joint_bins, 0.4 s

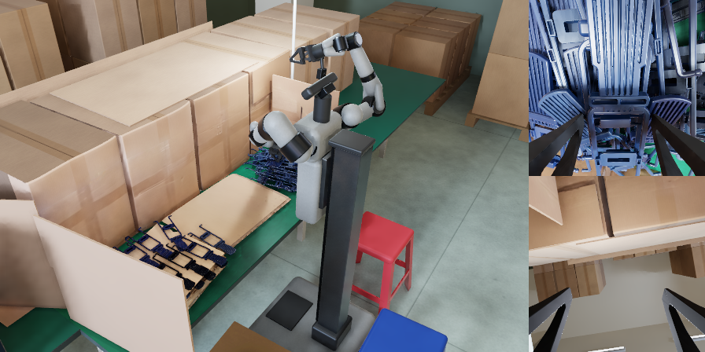R joints 36 83 121 -115 24 -70 -88, 285 -304 588, 88 6 -46, 2 98 18, 89. L joints -42 -33 -76 -39 -48 -11 -62, 367 -309 80, 4 -20 -98, -18 96 -20, 66. Camera -720 1282 1277, 49 -66 -56, -80 -60 0

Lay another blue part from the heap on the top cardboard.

128 128 128 128 128 128 128 253 127 130 127 124 129 129 128 116
